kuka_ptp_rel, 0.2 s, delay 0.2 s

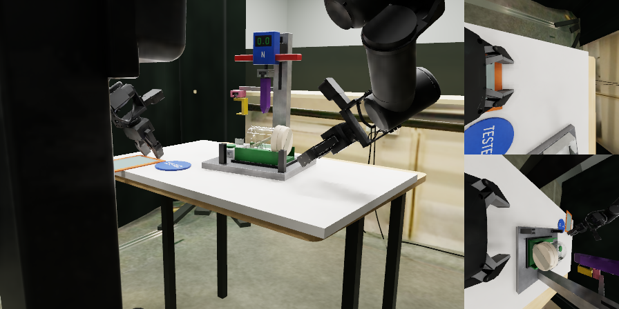R joints -12 -52 46 -72 -12 -28 62, 277 -217 59, -14 78 -61, 98 18 -1, 99. L joints 41 48 -11 -118 53 23 30, 213 299 14, 51 -1 -86, -1 -100 0, 59. Camera -553 -718 276, 73 65 -21, 67 -75 0

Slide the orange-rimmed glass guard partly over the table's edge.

R: GRIP(98.1)
L: PTP_REL {A1 0.50, A2 0.07, A3 0.09, A4 -0.08, A5 -0.15, A6 -0.35, A7 -0.06}
L: GRIP(59.7)
